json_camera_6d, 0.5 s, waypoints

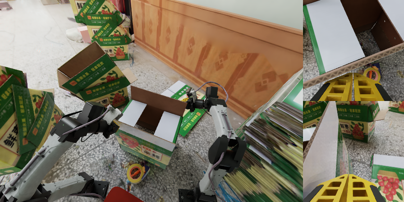R 195 10 783, -82 -7 57, 50 -57 65, 0. L -182 133 638, 45 18 87, 71 51 -48, 0. Camera 1053, 2 -66 -75
{"right": {"position": [0.195, 0.010, 0.783], "rotation": [-0.281, -0.816, -0.505, 0.497, -0.574, 0.651], "gripper": 0.000}, "left": {"position": [-0.182, 0.133, 0.638], "rotation": [0.532, -0.840, -0.103, 0.715, 0.511, -0.477], "gripper": 0.000}}

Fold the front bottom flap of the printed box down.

{"right": {"position": [0.153, 0.061, 0.726], "rotation": [-0.432, -0.777, -0.457, 0.479, -0.627, 0.614], "gripper": 0.000}, "left": {"position": [-0.156, 0.089, 0.693], "rotation": [0.534, -0.838, -0.113, 0.721, 0.521, -0.458], "gripper": 0.000}}
